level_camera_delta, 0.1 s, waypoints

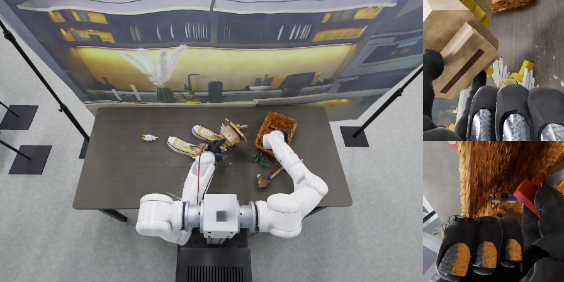R 419 1285 671, -16 99 -4, -70 -14 -70, 5, tips 16 -150 195, 11 -156 187, 2 -128 109, 15 -127 98, 24 -125 89. L 92 1173 609, 73 -20 65, -6 93 36, 41, tips -22 133 195, -12 179 190, -18 123 105, -6 123 92, 0 126 80. Camera 1347, 1 88 47, 100 -2 0

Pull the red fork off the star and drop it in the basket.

R498507499500500500527t495504503i498497502l500500500 L500501500500500500459t500500500i500500500
